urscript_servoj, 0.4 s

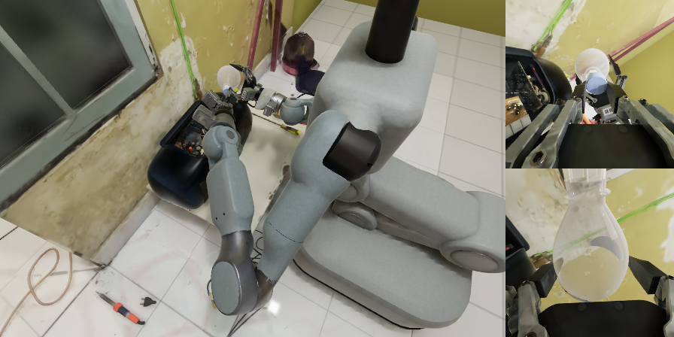R joints -80 71 4 116 -59 -25 20, 494 -138 322, 98 0 20, -18 -35 92, 95. L joints 48 -39 6 -125 -100 22 -8, 425 -40 343, 48 -85 -21, -48 -46 75, 30. Camera 7 528 921, 26 -47 -84, -87 -48 0
servoj([-1.3916, 1.2344, 0.0701, 2.0297, -1.0335, -0.4397, 0.3550]) # right
rq_move(16) # right
servoj([0.8437, -0.6796, 0.1000, -2.1794, -1.7469, 0.3902, -0.1463]) # left
rq_move(179) # left

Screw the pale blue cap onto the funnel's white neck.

servoj([-1.3919, 1.2346, 0.0706, 2.0308, -1.0338, -0.4403, 0.3529]) # right
rq_move(115) # right
servoj([0.7920, -0.7065, 0.1501, -2.1412, -1.7494, 0.3896, -0.1475]) # left
rq_move(216) # left
